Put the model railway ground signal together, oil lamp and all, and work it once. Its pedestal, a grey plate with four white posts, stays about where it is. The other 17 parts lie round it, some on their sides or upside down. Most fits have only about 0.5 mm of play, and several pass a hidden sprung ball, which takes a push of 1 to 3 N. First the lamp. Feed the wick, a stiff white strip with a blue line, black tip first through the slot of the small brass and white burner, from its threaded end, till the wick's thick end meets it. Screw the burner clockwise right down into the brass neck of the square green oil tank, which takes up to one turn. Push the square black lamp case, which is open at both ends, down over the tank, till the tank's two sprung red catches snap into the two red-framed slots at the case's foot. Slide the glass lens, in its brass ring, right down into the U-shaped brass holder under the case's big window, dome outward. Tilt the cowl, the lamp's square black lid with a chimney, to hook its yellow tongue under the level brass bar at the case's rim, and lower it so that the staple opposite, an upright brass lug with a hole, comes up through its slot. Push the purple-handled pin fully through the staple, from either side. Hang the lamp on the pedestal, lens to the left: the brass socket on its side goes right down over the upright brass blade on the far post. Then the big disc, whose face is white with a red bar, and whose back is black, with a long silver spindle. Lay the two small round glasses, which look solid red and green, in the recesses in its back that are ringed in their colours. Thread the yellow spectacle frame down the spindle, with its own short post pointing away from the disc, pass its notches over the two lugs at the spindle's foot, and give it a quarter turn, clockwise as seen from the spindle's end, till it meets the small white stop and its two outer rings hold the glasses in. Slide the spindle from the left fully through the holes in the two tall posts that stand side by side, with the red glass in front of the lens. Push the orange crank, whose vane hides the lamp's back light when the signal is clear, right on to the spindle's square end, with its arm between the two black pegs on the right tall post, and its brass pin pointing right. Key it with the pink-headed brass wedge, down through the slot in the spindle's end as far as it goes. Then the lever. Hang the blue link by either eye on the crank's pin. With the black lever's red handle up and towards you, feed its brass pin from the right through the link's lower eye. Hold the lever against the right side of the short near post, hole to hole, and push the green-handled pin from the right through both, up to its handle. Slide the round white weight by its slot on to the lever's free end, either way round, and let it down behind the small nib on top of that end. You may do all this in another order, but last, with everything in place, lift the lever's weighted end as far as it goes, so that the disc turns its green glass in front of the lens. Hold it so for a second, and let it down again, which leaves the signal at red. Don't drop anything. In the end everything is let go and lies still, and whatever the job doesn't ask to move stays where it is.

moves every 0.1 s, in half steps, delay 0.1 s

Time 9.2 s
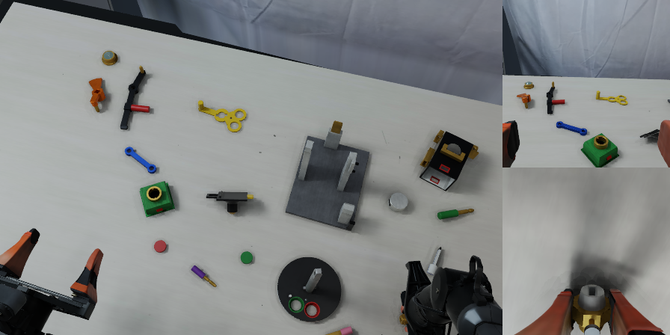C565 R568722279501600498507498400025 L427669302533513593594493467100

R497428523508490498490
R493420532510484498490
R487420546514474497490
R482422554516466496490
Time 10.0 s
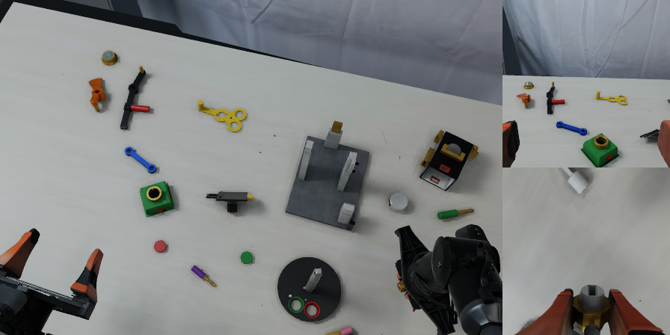C565 R561701294501599513538511408025 L427669302533513593594493467100

R460432563523452492490
R457436562522452490490
R453438559522454490490
R450436557522454490490
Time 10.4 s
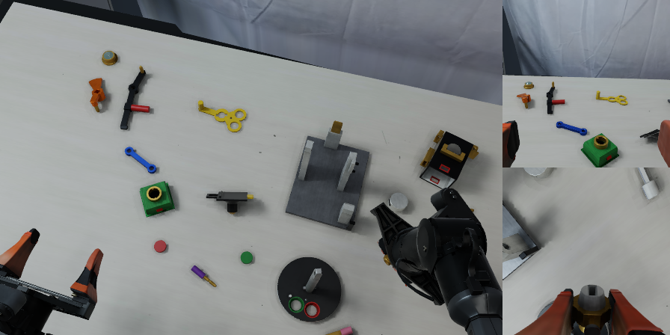C565 R555693302500598522558518420025 L427669302533513593594493467100

R449440552520452491490
R448444548520452489490
R444450540518452489490
R441454537516452490490
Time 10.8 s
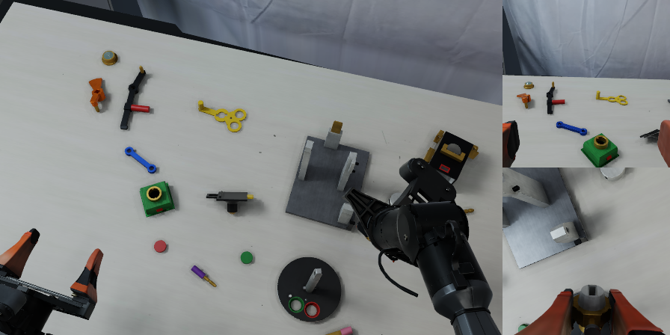C565 R546686309497595531577522440025 L427669302533513593594493467100

R440462531514452488490
R436466526514452488490
R434474518511450487490
R433480514509450487490
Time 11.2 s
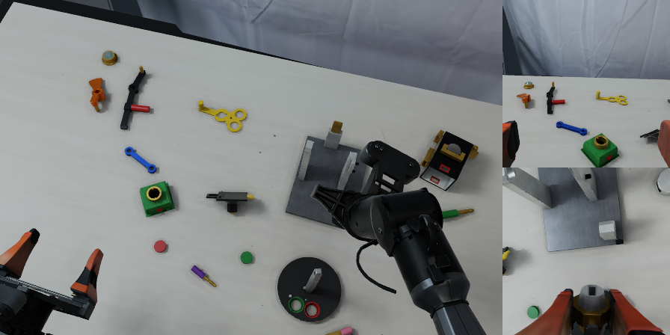C565 R534683312492593535592520467025 L427669302533513593594493467100

R434488508507450486490
R435492505505452486490
R438500499503452487490
R439506494503452487490
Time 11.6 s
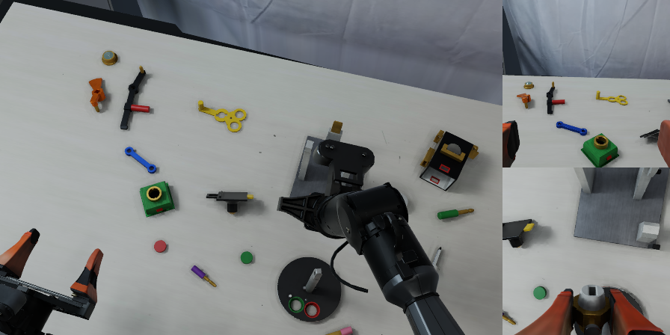C565 R525684312489594533598515490025 L427669302533513593594493467100

R441514487501450485490
R440518484499452486490
R445526478497452486490
R448532473497452486490
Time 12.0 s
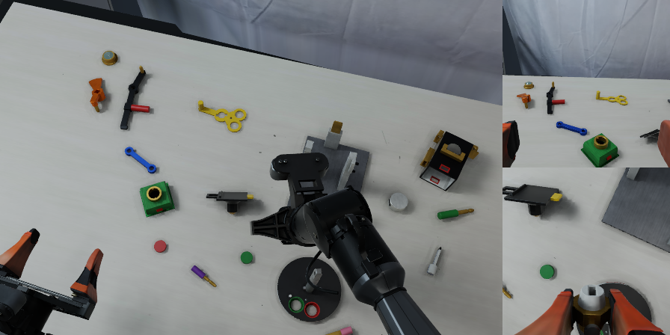C565 R515690307488596526598507520025 L427669302533513593594493467100

R451538469494452485490
R454542462492454485490
R457548457490454486490
R462548456490454486490
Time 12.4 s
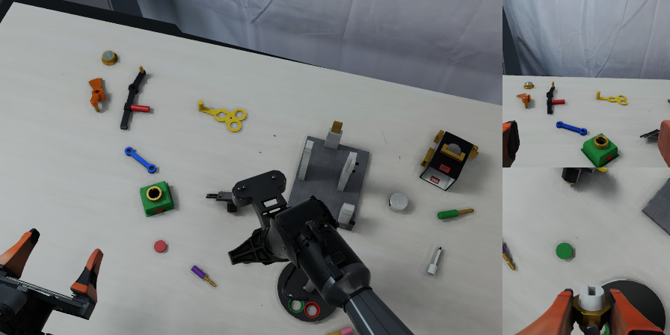C565 R508699301490598517590502544025 L427669302533513593594493467100

R464550453490452486490
R466550453488452486490
R468550452490454486490
R473546455491458488490
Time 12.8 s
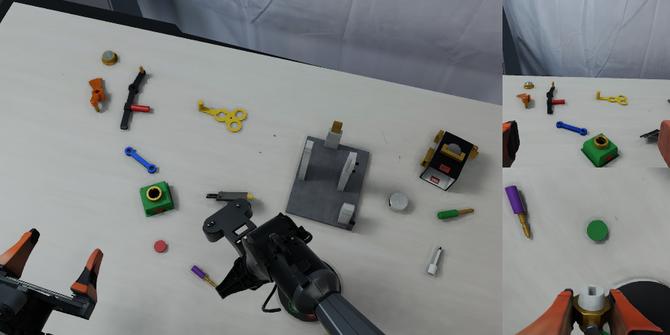C565 R503708292494600507576500565025 L427669302533513593594493467100

R481536465494468491490
R486530477497476495490
R490526486499482496490
R489524490500486498490
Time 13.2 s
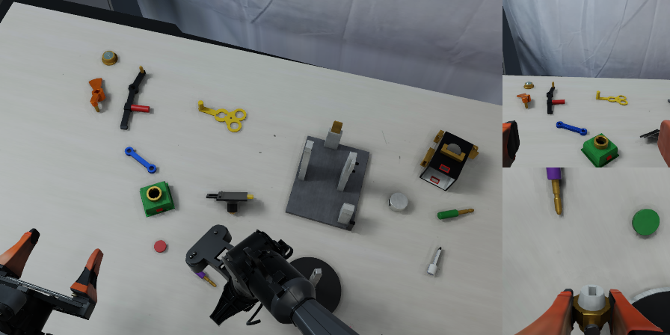C565 R501714287497600502567500574025 L427669302533513593594493467100

R490520494500488500490
R493514496502488500490
R493512498502490500490
R493510498502492500490
